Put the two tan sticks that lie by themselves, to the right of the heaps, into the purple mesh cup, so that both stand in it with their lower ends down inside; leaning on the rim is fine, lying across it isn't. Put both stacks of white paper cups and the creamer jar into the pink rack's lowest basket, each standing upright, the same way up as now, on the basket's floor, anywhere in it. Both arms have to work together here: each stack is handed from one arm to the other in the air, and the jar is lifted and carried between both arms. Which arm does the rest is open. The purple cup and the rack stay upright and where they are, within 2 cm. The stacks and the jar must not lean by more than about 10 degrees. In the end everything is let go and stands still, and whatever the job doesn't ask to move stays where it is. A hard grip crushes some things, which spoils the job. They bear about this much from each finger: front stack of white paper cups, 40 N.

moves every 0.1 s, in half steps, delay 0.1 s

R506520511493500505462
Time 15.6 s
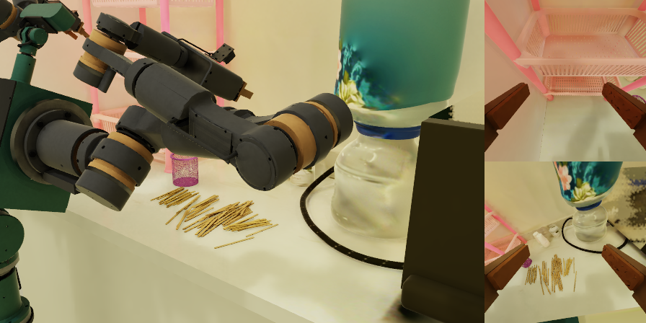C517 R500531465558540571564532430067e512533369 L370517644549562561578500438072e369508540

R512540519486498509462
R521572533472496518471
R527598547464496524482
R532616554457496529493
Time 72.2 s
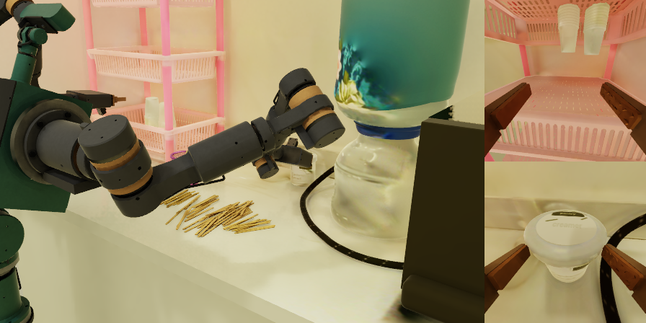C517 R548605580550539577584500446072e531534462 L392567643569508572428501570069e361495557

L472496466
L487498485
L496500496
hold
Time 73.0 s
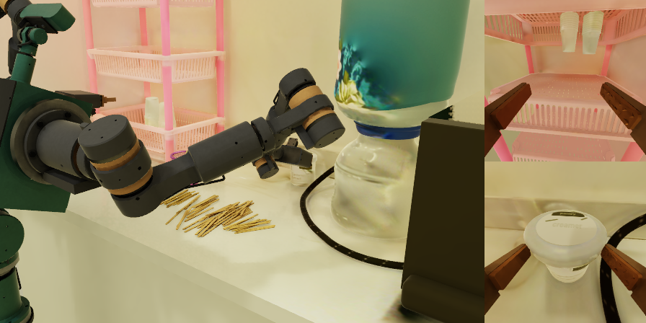C517 R548605580550539577584500446070e531534462 L389567638569508572428501570069e360493554

R500500500500500500460
R500500500499500501460
hold
hold
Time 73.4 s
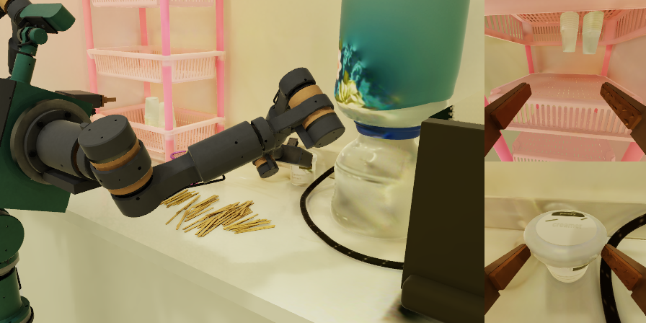C517 R548605580550540577584500446070e531534462 L389567638569508571428501570069e359493553

hold
hold
R480500501500496500490 L513500480497504503492
R460502502500492500490 L528500461494506503492
R445502504500488500490 L551496427493508505495
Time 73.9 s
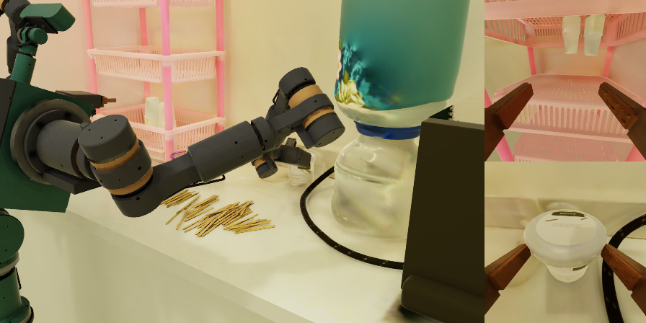C517 R542605581547540579586500449070e531534462 L393567632571512569430501571062e355491544

R435500505500486500490 L568498400492510506500
R432500506500486500490 L585494388492514506500
R432500506500486500490 L593494387490516507500
R432500506500486500490 L603494397489514506500
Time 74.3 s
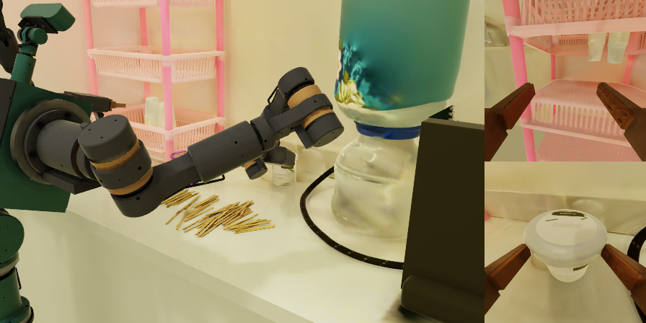C517 R528605582538539584591500459070e530534463 L411568610576522561437503577061e347487527

R435500505500486500490 L612496405489514506500
R451500503500490500490 L623502420488514508500
R465500503500492500490 L629506431488514508500
R482500502 L634512447488514508500
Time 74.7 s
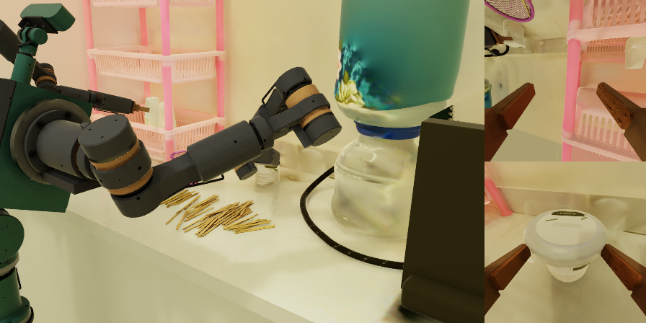C517 R519605583532539586594500465070e530534465 L437568594580532551444507583061e345486525

R494500500 L636516459486512509500
L634528479488510508500
L631536493490510507500
L619552515492506509500
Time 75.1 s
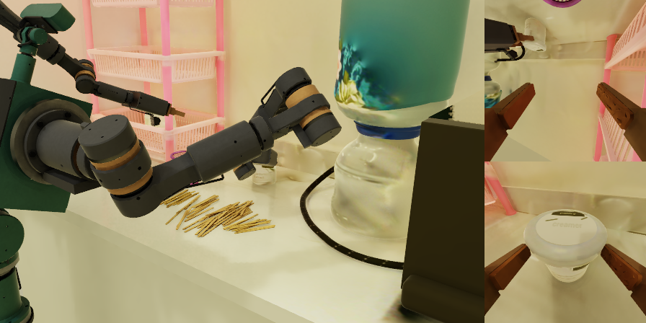C517 R518605583532539586594500465070e530534465 L465574591581540543450510586061e356491537

L612558532493504507500
L601566544495502509500
L594568551496502507500
L590570550497502506500
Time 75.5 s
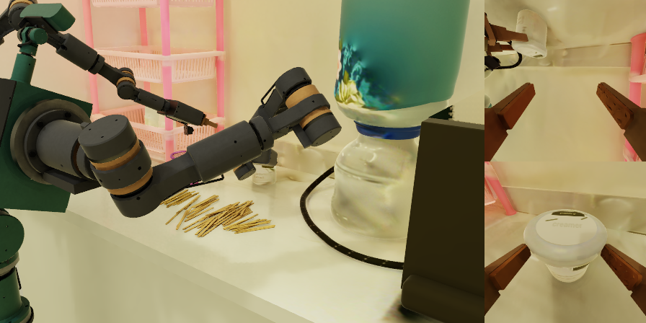C517 R518605583532539586594500465070e530534465 L487586601579545541451509586061e370506553

L585574549496500507500
L572574531
L560574515
L551564501
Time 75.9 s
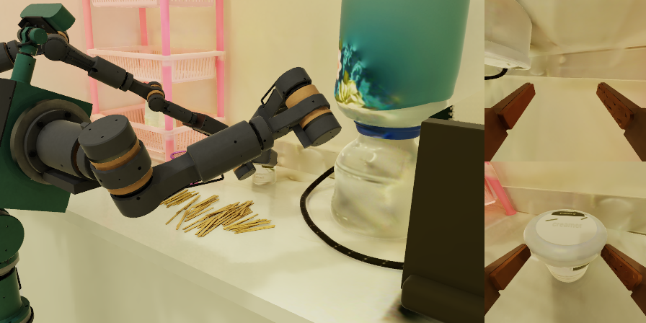C517 R518605583532539586594500465070e530534465 L500598608578548540450509586061e379521562

L544554494
L531530487
L520514481
L511502488
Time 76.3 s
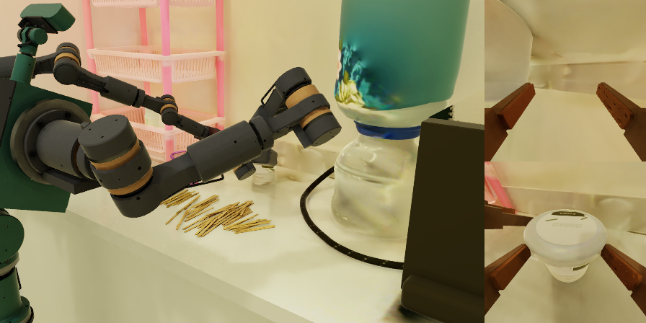C517 R518605583532539586594500465070e530534465 L507605606578548540450509586061e383533563

L503500497
hold
hold
L503500494
L508500491
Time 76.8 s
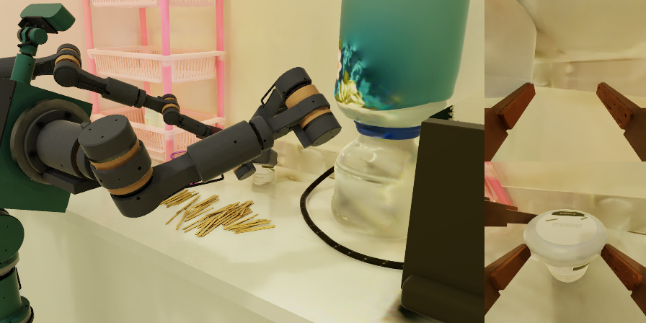C517 R518605583532539586594500465070e530534465 L508605606578548540450509586061e384534562

L505500494
hold
hold
hold
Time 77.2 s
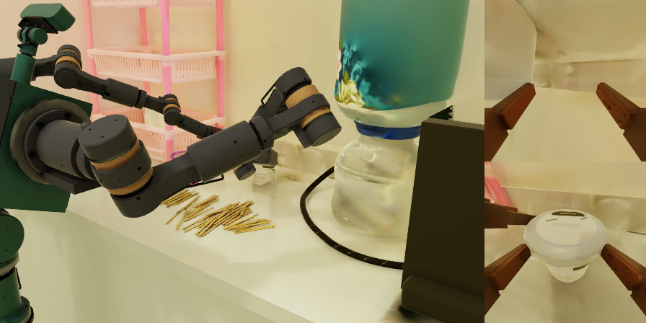C517 R519605583532539586594500465070e530533465 L508605606578548541450509586060e383533562

R493488496 L494490495500502500500
R484478494 L487480491501504499500
R471460487 L474460484503506497500
R460442482 L464446483503508497500
R453432481501502499490 L460432479501510496500
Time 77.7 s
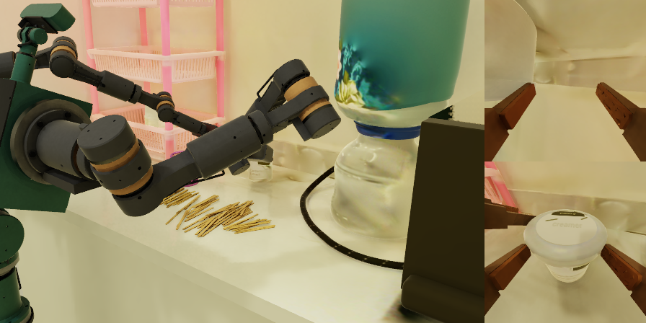C517 R513599579532540586594501465070e527527464 L503598603580547538453509588060e380523562

R451428479 L457428479501510496500
R448428479503500497490 L455426481501510496500
R448426479 L455426478501510496500
R447428478 L455426478501510496500
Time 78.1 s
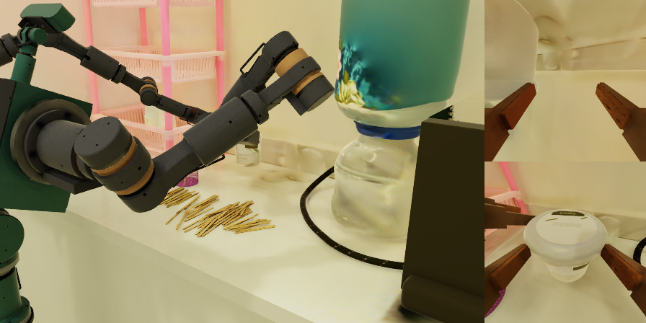C517 R503584575534539586593500463070e522515463 L493584598584544532460510591059e371506564

R448426479503498500490e468444484 L454426479503510494500
R441430481e466448490 L445428480503508494500
R433436481504498498490 L437434480501506493500
R419452490504494498490 L422448488502500489500
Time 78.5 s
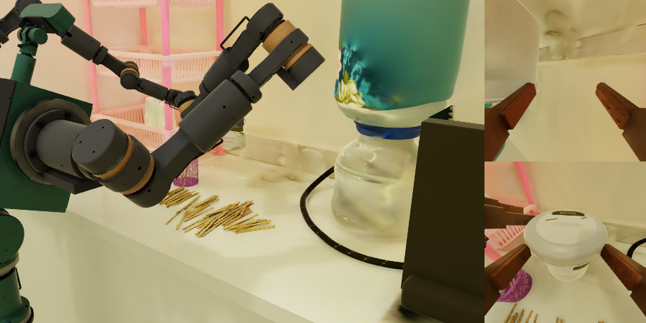C517 R488569570533537587593501464070e513502462 L480568593588539527466511593059e358491562

R408466497504490498490 L409464492504494487500
R404482501503488497490 L401480495505490486500
R404492504501488499490 L398488498504488484500
R403496505503486500490 L397494500504488484500
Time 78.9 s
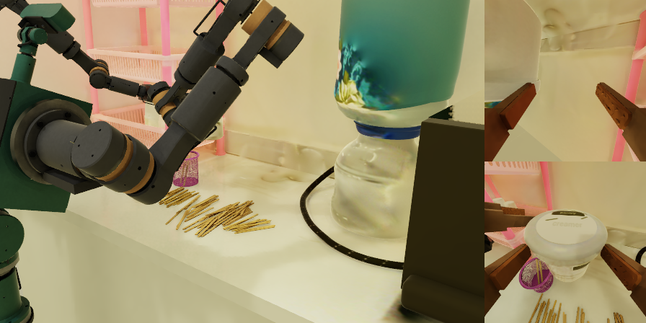C517 R472565570528536589596500470070e503496467 L461565593589530534461513591059e350484553

R403496505504486498490 L398494498504488484500
R404496507501488499490 L400492500505488486500
R403496508501488499490 L401492501505488486500
R402496518504490498490 L403494511505490486500
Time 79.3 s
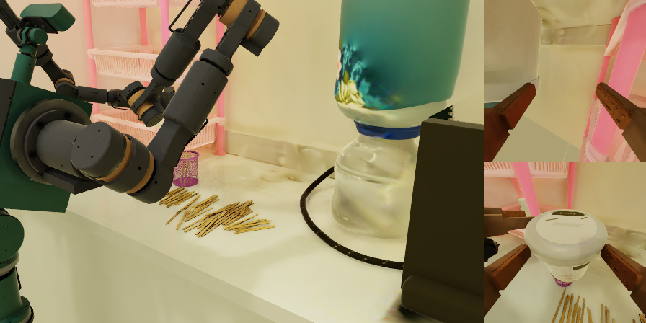C517 R452564572520533592598500479070e491493476 L439564593588518543454515587059e346482543

R402500527503494500490 L403496522504492487500
R407502542501500499490 L411500540501496490500
R412502554501504499490 L419502553501500493500
R421504565501508499490 L432504568500504494500
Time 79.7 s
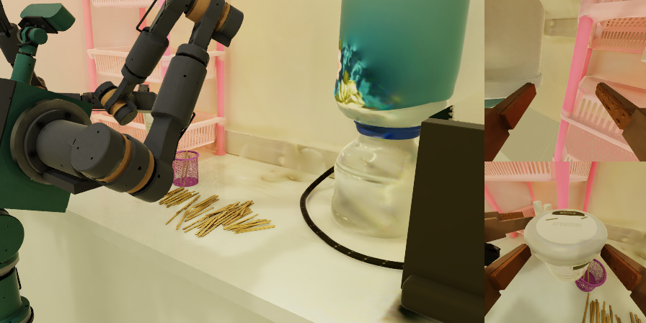C517 R432564582521532592597501477069e470493487 L419563603589509546454516587059e346482549

R431506572503510497490 L444506579500508497500
R436506575503512497490 L454508583499508499500
R442506574501514499490 L458508584499508501500
R449506564500512500490 L465506571499508501500
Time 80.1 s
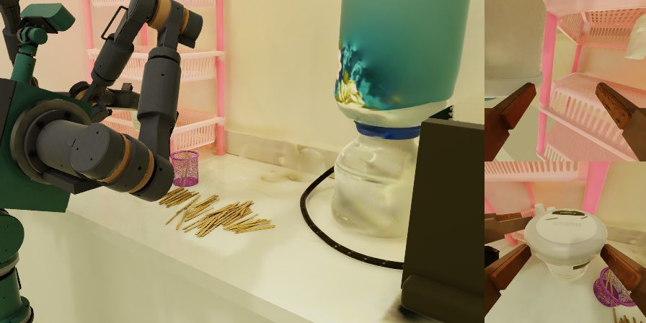C517 R421565596530530590595500468069e453498495 L410563617591508540459517590059e346483565

R457504555500510500490 L470504559500508500500
R468504541501508499490 L479504543
R474502528503506500490 L484504532500504500500
R485502513 L492502514
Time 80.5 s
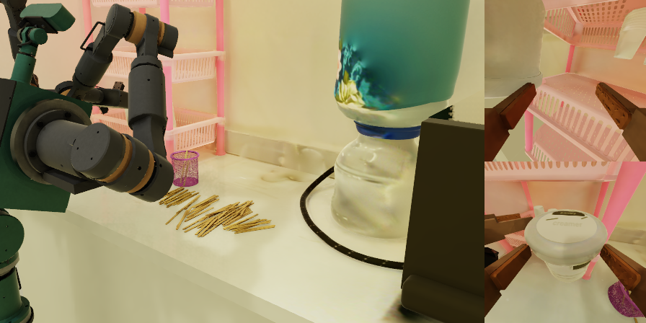C517 R415565605537529588592501461069e442504499 L405564627593508536463518591059e344484576

R493500505 L499500504
hold
hold
R505500510499502499490 L510500509
R511500521499506499490 L519500520500506500500
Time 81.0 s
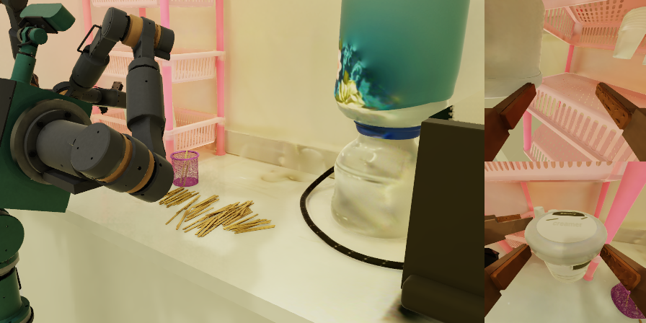C517 R415565606538529588592501460069e440506501 L406564628593508535464518591059e344485579

R517500532500510500490 L528500531500510500500
R521502539500514500490 L534502543500510500500
R524502541500516500490 L539502544500512500500
R524502541500514500490 L539502544500512500500
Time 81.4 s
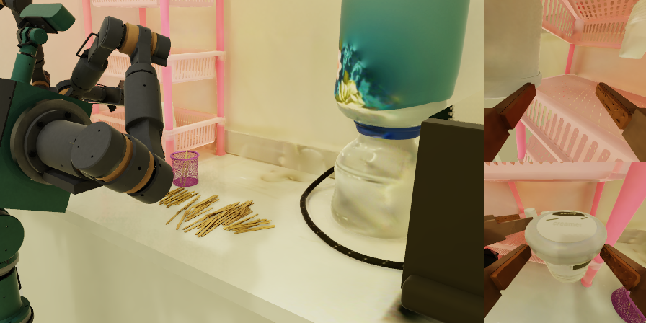C517 R421566615548530583587501450069e436513504 L413564638596509527472517594059e345488585

R523502543500514500490 L539502544500512500500
R523500543500516500490 L540502542500512500500
R524502541500516500490 L540504542500512500500
R524502541501514499490 L540504542500512500500
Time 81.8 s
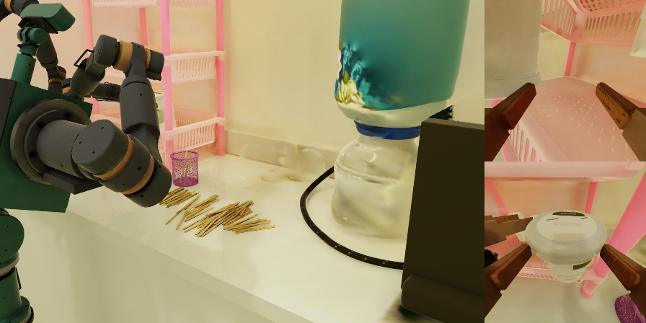C517 R427566624557529577580500440068e431524509 L422564647598509519480518596059e347493591

R520510543500510500490 L533510541500508500500
R517516540500508503490 L526514540500506503500
R507522534500498503490 L511526532497500506500
R498530528497490503490 L497534524499492507500
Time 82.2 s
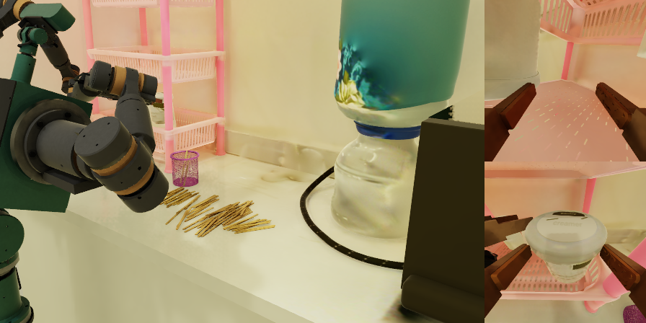C517 R430568631559530575578501438068e428534512 L426567654598511516482518597059e349497596

R500534524496490502490 L492536523499490507500
R500534524496490502490 L492536523496492507500
R498534526496488502490 L491536522496492507500
R498532526496488502490 L491536522496492507500
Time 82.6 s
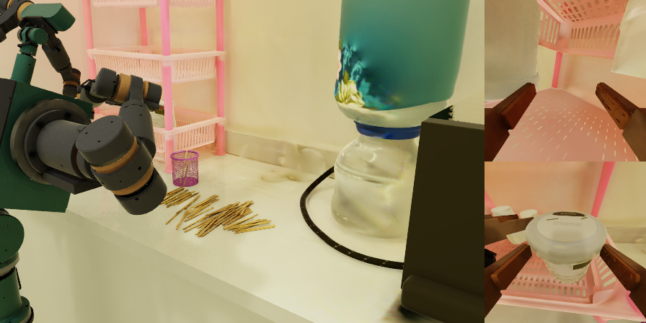C517 R430576636552533578583501444068e430539514 L424575660596517523474519595059e350500598

R500532527496488502490 L491536522496492507500
R500534527497488503490 L492536523499490507500
R500532524497490503490 L492536523498490509500
R500532524496490502490 L492536520496492507500
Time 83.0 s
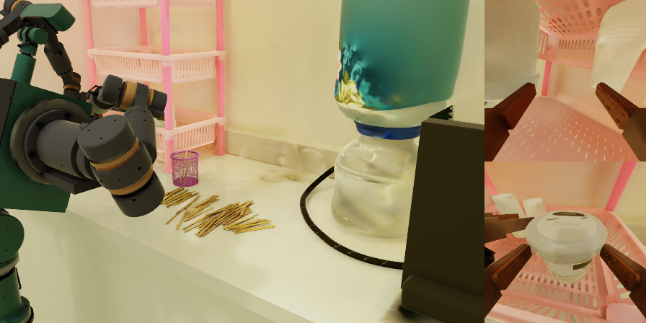C517 R429583642544537582588500452068e432544515 L421584665593523530465520592059e352503599

R498528523496490502490 L492530517497494506500
R499526518496492502490 L494526516497494506500
R499520513499494501490 L498520511497496503500
R498516511499496501490 L498518509499496501500
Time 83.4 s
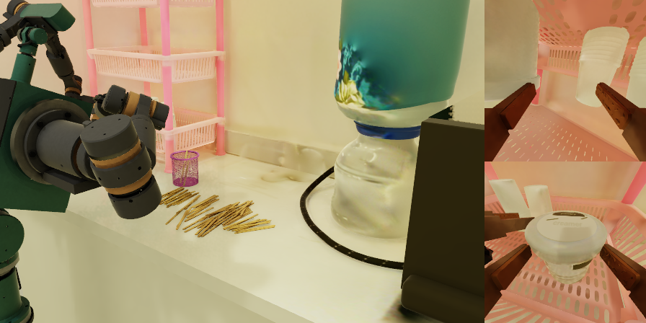C517 R429588646540539583590501457068e433549516 L420588668591527533461520590059e353505600

R499508507 L499510504
R499504501
hold
hold
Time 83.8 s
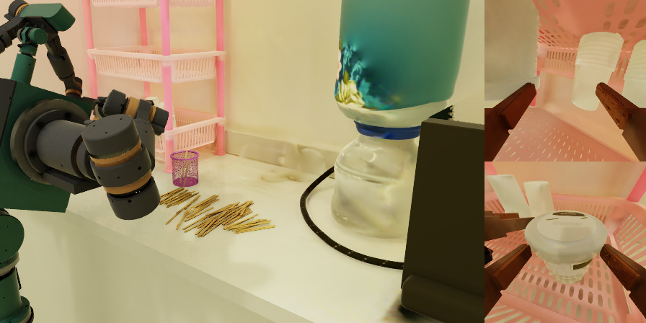C517 R429589647539539583591500458068e433551516 L420589669590527534460520589059e353506601

hold
hold
R499498499500498500514 L499498501
R497496497 L496496504
R492492488 L493476507
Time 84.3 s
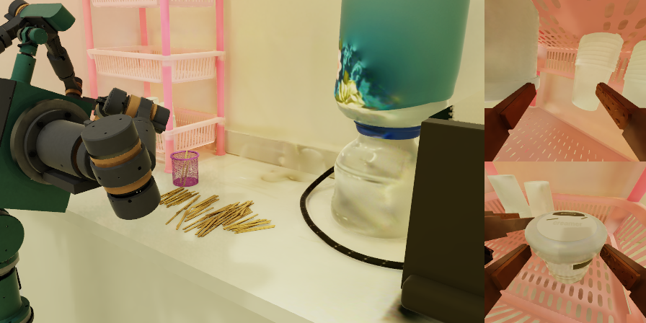C517 R428588646538539584591500459074e434547516 L420589669590528533461520590059e352504600

R489490479 L492458509
R493462463503510497500 L505444486504508493500
R495440449507520495500 L517442461507516487500
R494438454508520497500 L520448458507518487500
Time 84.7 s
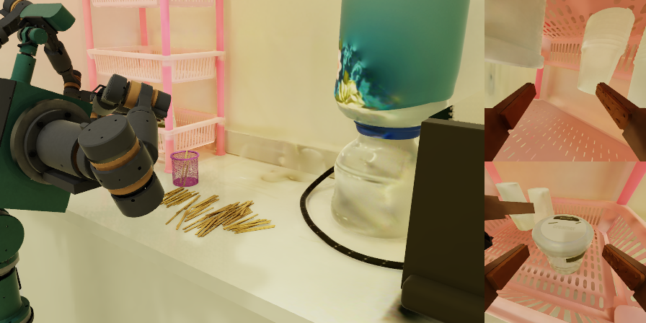C517 R427581639545537582588500452073e433540515 L421579666593522528467520592059e351501599

R497448462507516495500 L516454463505516488500
R500450465507516495500 L516456463505514488500
R499450463506518497500 L516454463505514488500
R484456453506510497500 L495460449504508490500
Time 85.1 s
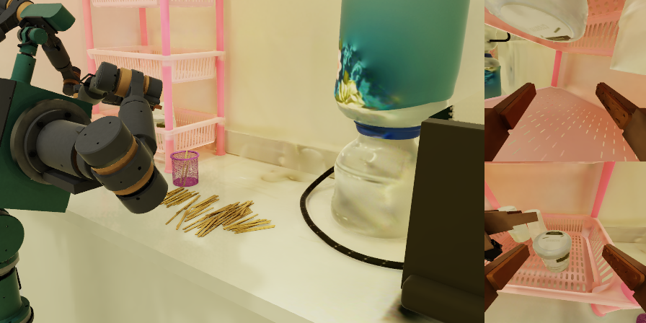C517 R428570630556532576580501440073e430531511 L425570657597513518480518596059e349498596

R471462440504500496500 L478464436504502490500
R458476431501486496500 L450478427503492494500
R448488427501476499500 L428492422501484499500
R449494428500476500500 L428494425500484500500
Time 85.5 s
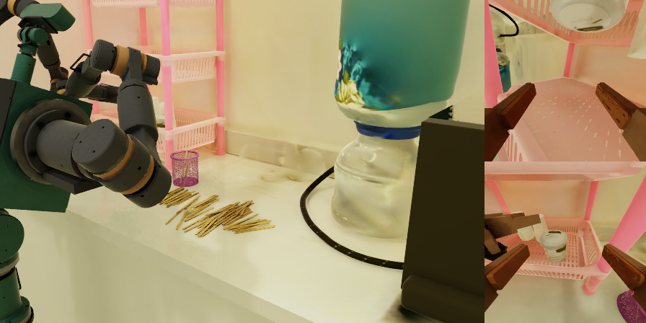C517 R418566616551529581585500447073e432518506 L415566642597509523476517595059e346491590

R453496432500478500500 L434494430500484500500
R461496445500480500500 L445496441499486499500
R467498456500484500500 L456498451499488499500
R478498468500490500500 L467498464500492500500
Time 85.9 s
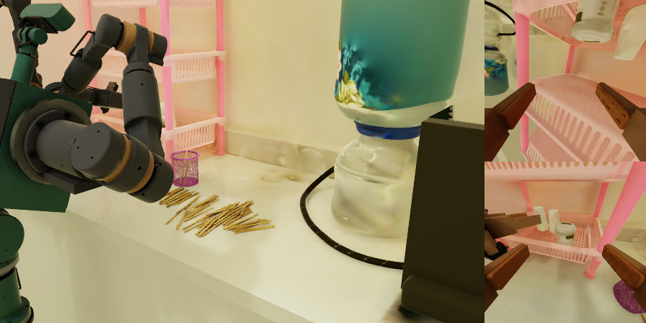C517 R410566604538529588592501460073e437508501 L403565629594508533466518592059e343486583

R484500477499492499500 L476498475500494500500
R491500489 L488498489
L497500497
hold
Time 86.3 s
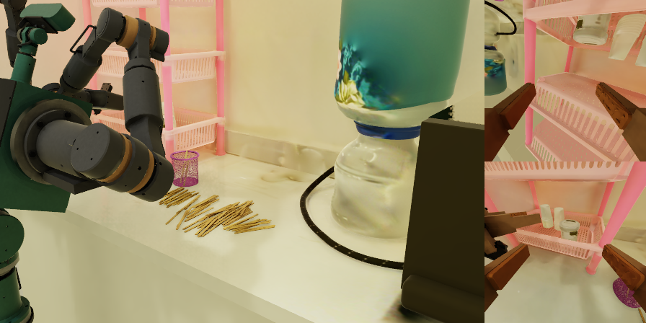C517 R408566601535529589593500463073e438506500 L400565626593508535464518591059e342484580

hold
hold
hold
hold
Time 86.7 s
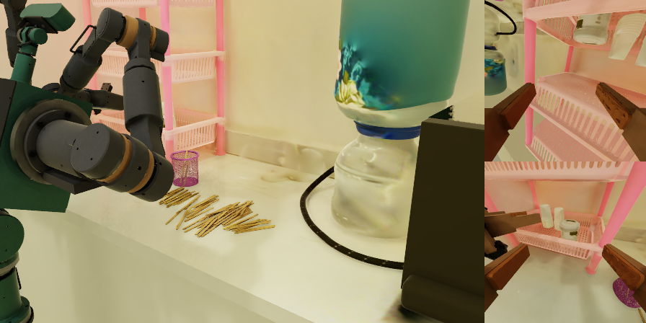C517 R408566601535529589593500463073e438506500 L400565626593508535464518591059e342484580

hold
hold
hold
hold
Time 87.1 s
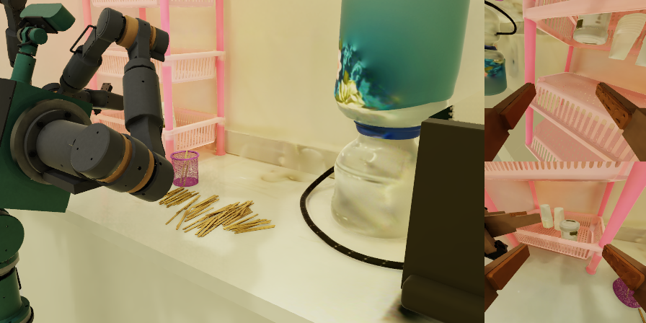C517 R408566601535529589593500463073e438506500 L400565626593508535464518591059e342484580

hold
hold
hold
hold
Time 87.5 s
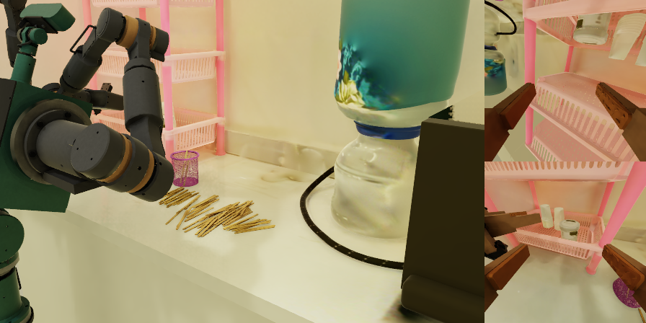C517 R408566601535529589593500463073e438506500 L400565626593508535464518591059e342484580

done
